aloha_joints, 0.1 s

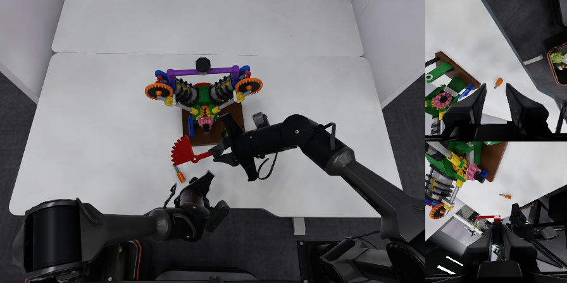R joints 34 86 -59 47 48 56, 235 -15 215, 6 71 -71, -75 -43 -49, 18. L joints -74 102 -49 43 47 19, 179 52 69, 51 8 -86, -70 61 -36, 39. Camera -1 3 849, 39 -1 -92, 1 -100 2
[-1.284, 1.782, -0.849, 0.759, 0.827, 0.332, 0.39, 0.587, 1.502, -1.034, 0.817, 0.838, 0.983, 0.18]

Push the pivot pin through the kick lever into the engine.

[-1.241, 1.869, -0.887, 0.719, 0.829, 0.557, 0.40, 0.587, 1.502, -1.034, 0.817, 0.838, 0.983, 0.00]
